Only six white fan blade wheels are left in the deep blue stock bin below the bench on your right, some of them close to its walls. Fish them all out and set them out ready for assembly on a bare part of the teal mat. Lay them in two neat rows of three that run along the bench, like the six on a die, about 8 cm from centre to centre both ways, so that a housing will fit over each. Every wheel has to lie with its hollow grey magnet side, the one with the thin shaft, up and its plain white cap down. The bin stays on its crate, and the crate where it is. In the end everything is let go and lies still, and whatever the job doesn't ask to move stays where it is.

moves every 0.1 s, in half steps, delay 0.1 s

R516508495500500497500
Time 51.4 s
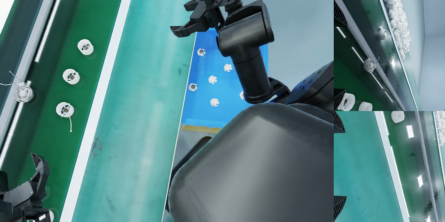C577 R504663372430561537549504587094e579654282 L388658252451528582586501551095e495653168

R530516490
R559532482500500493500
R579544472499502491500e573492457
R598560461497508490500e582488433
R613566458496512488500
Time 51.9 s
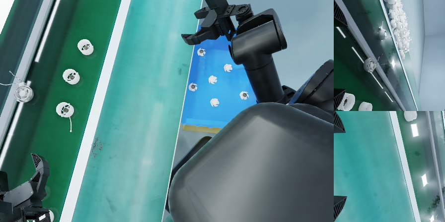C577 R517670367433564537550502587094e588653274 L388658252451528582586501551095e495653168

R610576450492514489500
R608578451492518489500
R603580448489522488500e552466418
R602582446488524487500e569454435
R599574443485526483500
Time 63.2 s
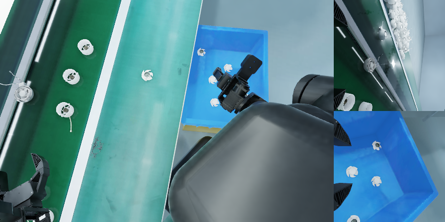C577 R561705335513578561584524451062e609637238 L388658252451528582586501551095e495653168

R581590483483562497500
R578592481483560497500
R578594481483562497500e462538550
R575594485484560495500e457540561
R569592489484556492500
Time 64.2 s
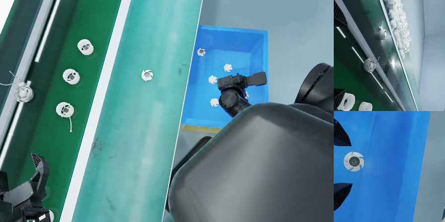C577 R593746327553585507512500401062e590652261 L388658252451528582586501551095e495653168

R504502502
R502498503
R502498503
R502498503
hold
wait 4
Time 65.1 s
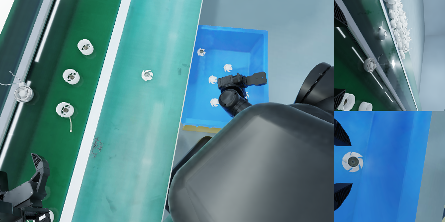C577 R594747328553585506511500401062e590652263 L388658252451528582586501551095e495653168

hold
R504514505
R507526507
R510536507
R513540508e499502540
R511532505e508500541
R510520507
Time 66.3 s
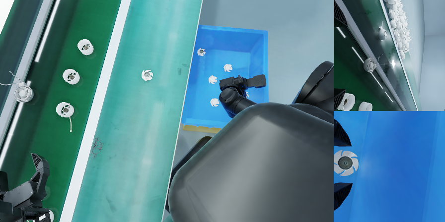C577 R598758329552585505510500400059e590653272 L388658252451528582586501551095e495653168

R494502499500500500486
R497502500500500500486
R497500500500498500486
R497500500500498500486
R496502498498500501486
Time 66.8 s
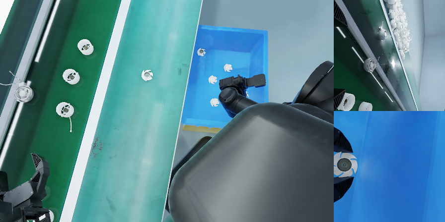C577 R598758330553585506510500401040e590653273 L388658252451528582586501551095e495653168

R498502497498500501486
R498502497500500500493
R498502497500500500493
R499502498498500501493
hold
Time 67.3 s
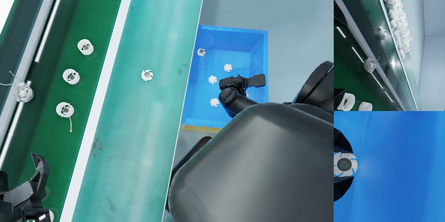C577 R598758330553585506510501401039e591652272 L388658252451528582586501551095e495653168

R498502497
R498502497
R498502497
R490488497502494499490
R483472497504488499490
R467446499513474501490
R454424501517464500490
R443420500521452502490e581468478
R438422506525444504490e583462489
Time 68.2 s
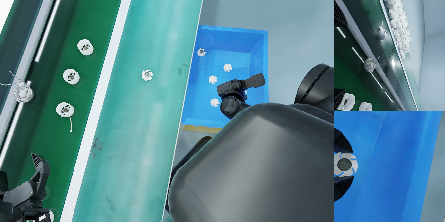C577 R590745331550583526531511406039e600649266 L388658252451528582586501551095e495653168

R438430503524438502490
R438438500522440504490
R442444502522440504490
R442446502522440504490
R447448502521440502490
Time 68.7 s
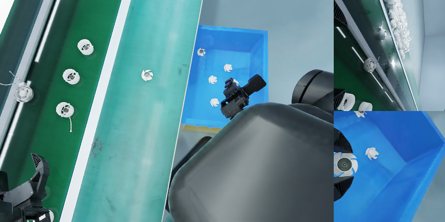C577 R574727335521573566574532441039e619639266 L388658252451528582586501551095e495653168

R447450502520440503490
R446452500520440503490e547452520
R447452499521440502490e542454524
R453452500520440500490
R450450502522440499490
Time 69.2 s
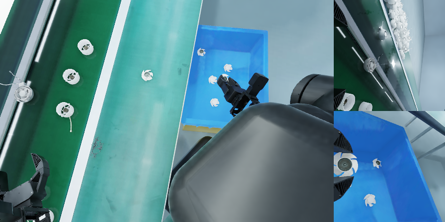C577 R559713336477557579591541497039e631627273 L388658252451528582586501551095e495653168

R447450499523440501490
R450454496520440500490
R453454497520440500490
R452452495522440499490e509452560
R453452497522440499490e503452559
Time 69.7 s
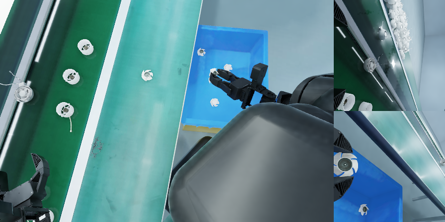C577 R544699336434541563575538554039e636614291 L388658252451528582586501551095e495653168

R456452497522440499490
R454452498523440498490
R455456496523440498490
R451458494523440498490
R449458495523440498490
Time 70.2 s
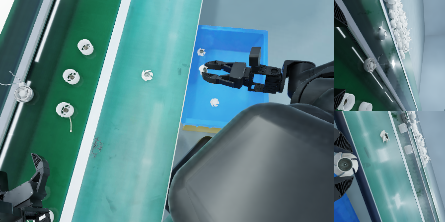C577 R532687333409533524533523592039e633602309 L388658252451528582586501551095e495653168

R448458496525440497490
R449462498526442496490
R448464496526442496490
R449468495525442494490
R449468498527444493490
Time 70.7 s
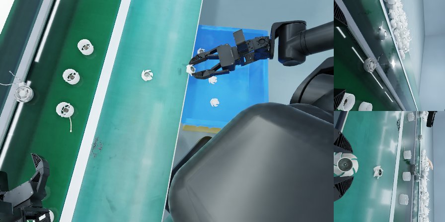C577 R519678329410537478477502597039e625596322 L388658252451528582586501551095e495653168

R447468499527444493490
R446472497526446491490
R444476498527448490490
R448486496528446487490
R449492495528448484490
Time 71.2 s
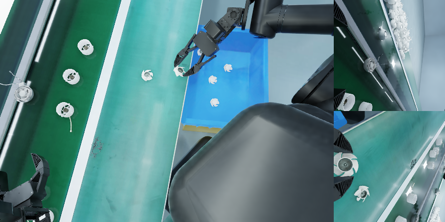C577 R508674326437556446429488570039e617607324 L388658252451528582586501551095e495653168

R456512495528452480490
R461526494528454477490
R469544495522464476490
R475552496519470479490
R486548498515480484490
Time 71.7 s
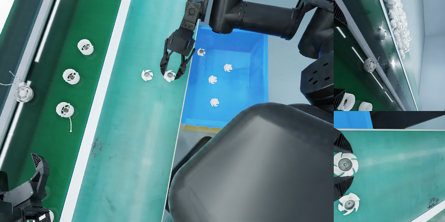C577 R501681324476579443406494532039e597620329 L388658252451528582586501551095e495653168

R490536497510488490490
R498524501505494494490
R497516500502496496490
R498508501
hold
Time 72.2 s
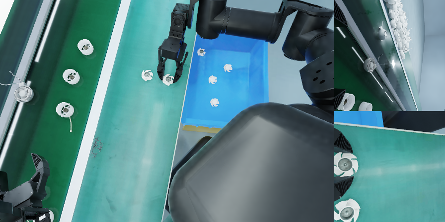C577 R500689323487584447403500524039e589624329 L388658252451528582586501551095e495653168

hold
hold
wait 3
R499500498500500500525
R499498498500500500525
R500482500498502501519
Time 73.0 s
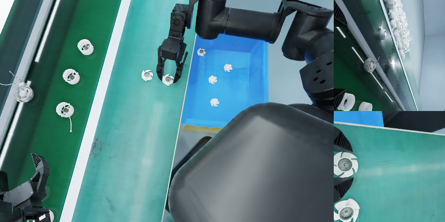C577 R499689323487584447403500524048e589623330 L388658252451528582586501551095e495653168

R498466501498504504507
R508440511493512507500
R516422515490518510500
R537434537487530509500e574444506
R552454548483538510500e586438499
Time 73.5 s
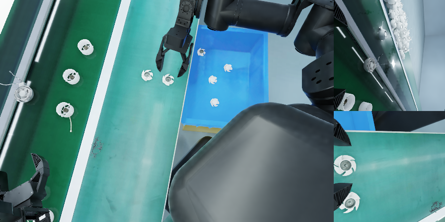C577 R501676325475579443406496535061e597617330 L388658252451528582586501551095e495653168

R578488570482548506500
R590508576480554507500
R599530582482558503500
R598542577484558499500
R594552568485558496500
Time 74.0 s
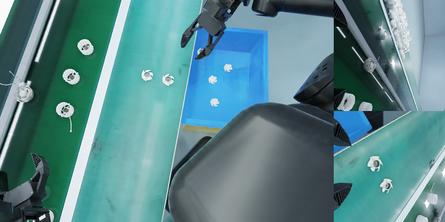C577 R520674344442565451434498575061e617599328 L388658252451528582586501551095e495653168

R589560564488558497500
R577568555489558495500
R567576548489560495500
R551578542492560496500
R543580538494560495500
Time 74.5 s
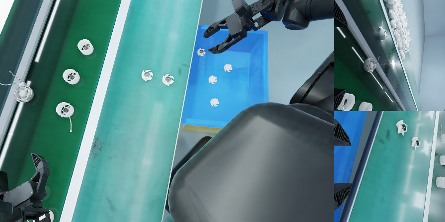C577 R537689362423562485485506599061e621590327 L388658252451528582586501551095e495653168

R531580532495558496500
R523582528495558496500e520560463
R516580528494560495500
R510574530495562496500
R504570529496560495500
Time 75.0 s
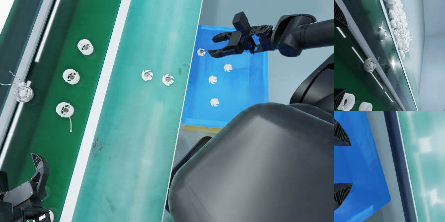C577 R545711372430566526542509591061e624603320 L388658252451528582586501551095e495653168

R500572527495558494500
R497572530494558492500
R498576531493560490500
R494574532493554490500
R491574531492550489500
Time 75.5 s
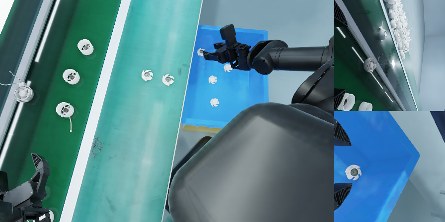C577 R548732379460574554584506554061e618624310 L388658252451528582586501551095e495653168

R492564533495538489500e422574478
R487554529494528492500e422558485
R496534525495520494500
R494516519498510497500
R500506510
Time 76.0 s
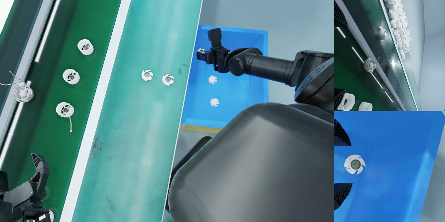C577 R546746385482579558596500529061e602639306 L388658252451528582586501551095e495653168

hold
hold
hold
R495514506
R491526514
R489534518
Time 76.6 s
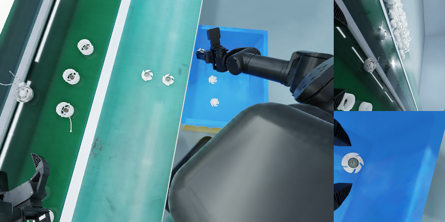C577 R546749386484580558596499528061e598640306 L388658252451528582586501551095e495653168

R490536524
R494530519
R496522515
R498514511
R497508507
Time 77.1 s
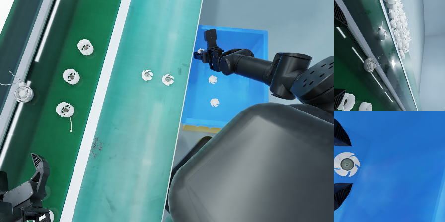C577 R544757390484580558596499528061e586644308 L388658252451528582586501551095e495653168

R498504504501500502493
R496504505501500502493
R497502502501500502486
R497498502501500502486
R498498501500500500486
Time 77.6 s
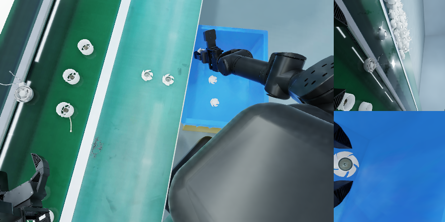C577 R544758391483579558596500528051e583644308 L388658252451528582586501551095e495653168

R498500501500500500486
R498500501500500500486
R498498501500500500486
R497500500500500500486
R497500500501500502493
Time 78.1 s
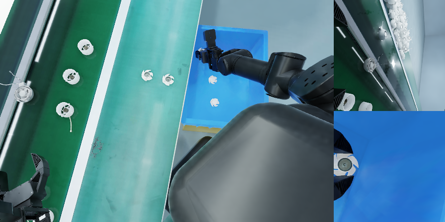C577 R544758391484579558596499528036e583644308 L388658252451528582586501551095e495653168

R500500500501500502493
R500500500500500500493
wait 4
R500492497
R503484493500500503490
R505468486501498504490
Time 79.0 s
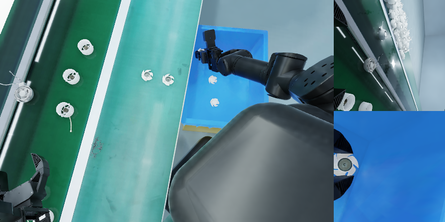C577 R544757391483579559596500528036e586643308 L388658252451528582586501551095e495653168

R510456480500496503490
R505434466500492503490
R505416459498490501490
R501402447497486500490
R499390441498484497490
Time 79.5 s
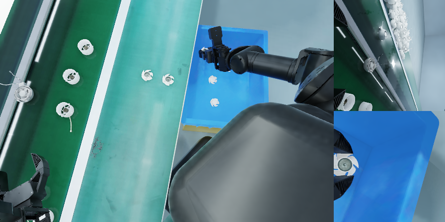C577 R546741383480580557595501532036e607635307 L388658252451528582586501551095e495653168

R495386432498480497490e589424500
R493384429498478497490e576420502
R492384427499478496490
R488384429501476494490
R478392422500474497490
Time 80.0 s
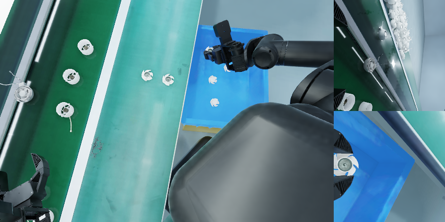C577 R546712367475582552588497548036e627615309 L388658252451528582586501551095e495653168

R470394421502474499490
R453404415503472500490e522448499
R439410416504470502490e516480488
R422424420502470506490
R408434424501470509490
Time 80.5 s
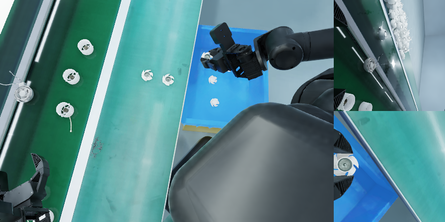C577 R535687346463581546573495568036e632598314 L388658252451528582586501551095e495653168

R397450426503468510490
R392460433503470510490e450528544
R436480460502482506490e479548505
R414476453500480510490
R392474443500474510490
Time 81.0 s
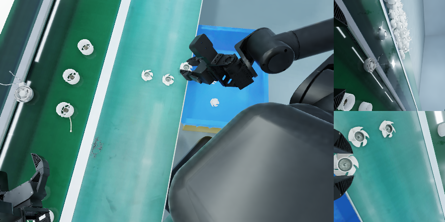C577 R513678331448577537556498583036e622603322 L388658252451528582586501551095e495653168

R374474438501472512490
R376482442501472509490
R383500441501474504490
R392516447500476500490e387578491
R423540459500480493490
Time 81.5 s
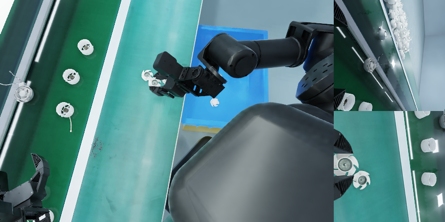C577 R484676315437574523534500594036e602629319 L388658252451528582586501551095e495653168

R447554474500486490490
R475552489500492490490
R490540493499496491490
R497526500
R497516500
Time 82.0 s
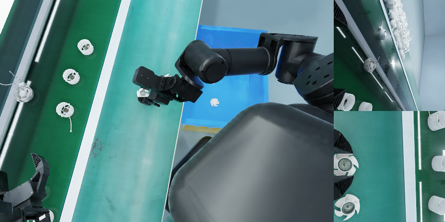C577 R475688310441579517525497597036e588637317 L388658252451528582586501551095e495653168

R500508500
hold
hold
hold
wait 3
R500498500500500500527
